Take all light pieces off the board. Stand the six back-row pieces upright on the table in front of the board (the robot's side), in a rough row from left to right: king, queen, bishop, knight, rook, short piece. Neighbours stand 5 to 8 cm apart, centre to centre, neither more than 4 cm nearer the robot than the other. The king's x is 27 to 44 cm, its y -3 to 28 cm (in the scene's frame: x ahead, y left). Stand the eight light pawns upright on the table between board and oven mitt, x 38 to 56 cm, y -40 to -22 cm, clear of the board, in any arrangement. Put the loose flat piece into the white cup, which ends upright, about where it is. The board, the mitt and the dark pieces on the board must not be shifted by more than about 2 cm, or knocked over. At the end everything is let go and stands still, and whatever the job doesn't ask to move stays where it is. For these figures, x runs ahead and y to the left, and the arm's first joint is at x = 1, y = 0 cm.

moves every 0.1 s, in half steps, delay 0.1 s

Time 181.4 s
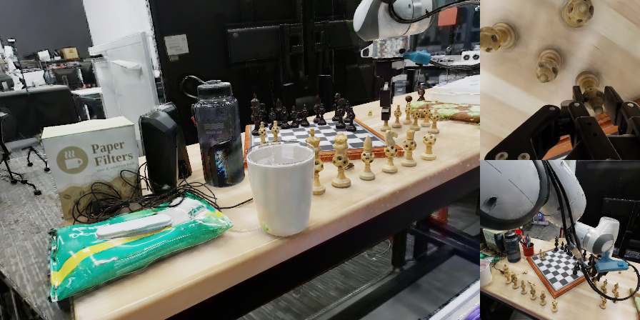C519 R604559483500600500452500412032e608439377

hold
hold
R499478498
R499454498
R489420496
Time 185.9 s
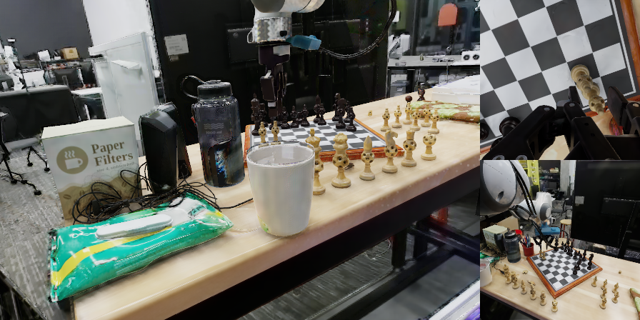C519 R519543451497600498461497408035e595437366

R495500506504504495500
R496496508505504494500
R498496507505504494500
R498496507504504495500
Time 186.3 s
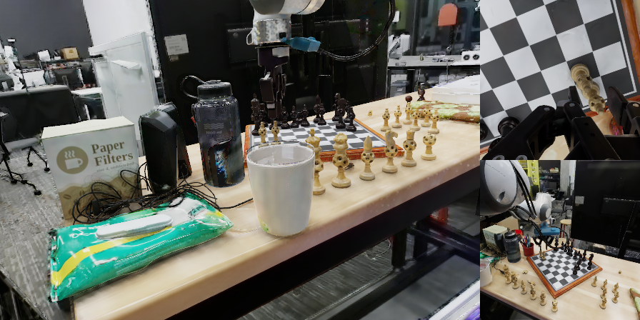C519 R519543451497600498461497408035e594437367

R496498505502502496500
R499498506
R504500505
R504500502
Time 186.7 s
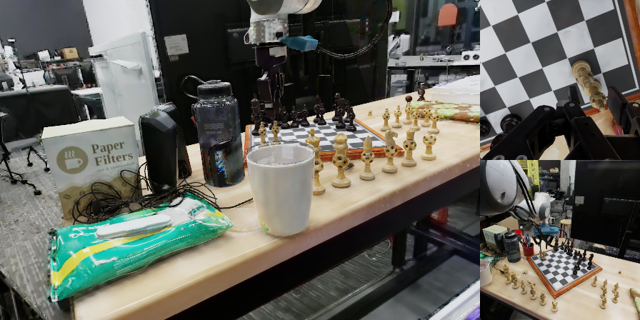C519 R518542452498600500460500408035e594437367

R504500499
R505498496
R504498495
R504498495
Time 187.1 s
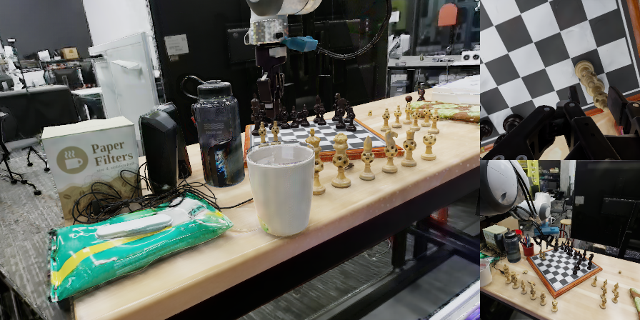C519 R518543452499600500459500409035e593438367

R502498496
R502498496
hold
hold
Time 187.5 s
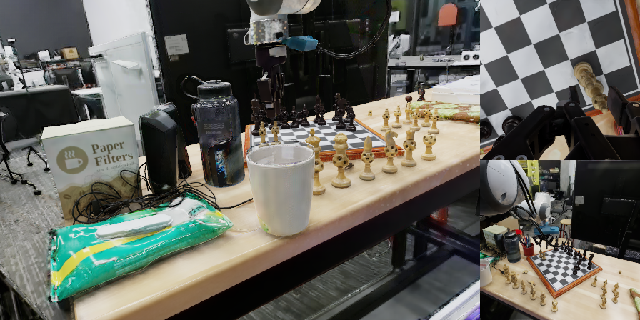C519 R518543452499600500459499409035e593438367

R499514498
R498528497
R499542498
R499548498
R498548501
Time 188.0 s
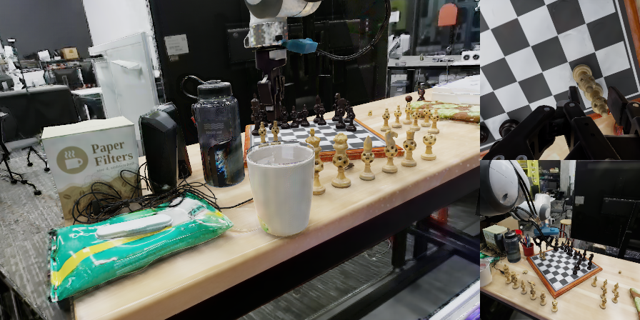C519 R518546451501600498460499409035e592438368

R497542502
R495536504
R495530504505500504500
R497528502505500504500
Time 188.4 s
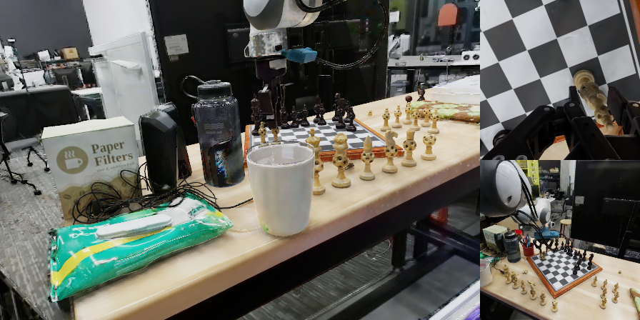C519 R518550451501600497460498409035e591439370

R497528502505500504500
R497528502505500504500
R498522504505500504500
R498518504505500504500
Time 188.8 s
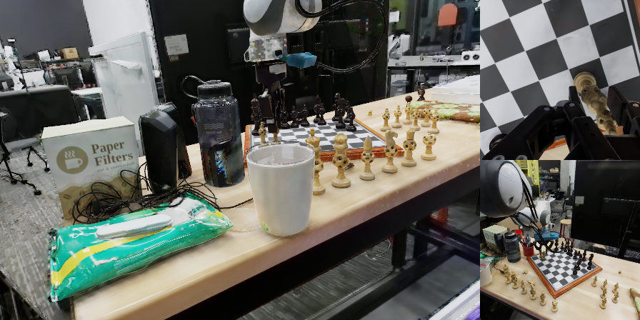C519 R518553451501600497460498408035e590440371

R498512504505500504500
R498510504505500504500
R498510504505502504500
R498508501
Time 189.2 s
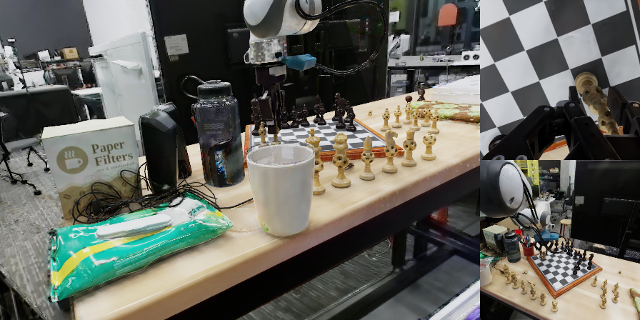C519 R518554451501600498460499408035e590440371

R500506500
hold
hold
hold
